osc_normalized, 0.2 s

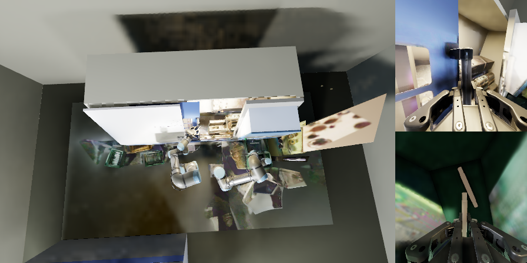R 129 -807 56, 0 0 -100, 99 -12 0, 14. L 487 22 553, 76 -59 -27, -55 -80 22, 28. Camera 162 34 2226, 16 0 -99, 2 -100 0

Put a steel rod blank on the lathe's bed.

[-0.002, -0.007, 0.189, 0.000, 0.000, 0.000, 1.00, 0.000, 0.000, 0.000, 0.000, 0.000, 0.000, 0.38]
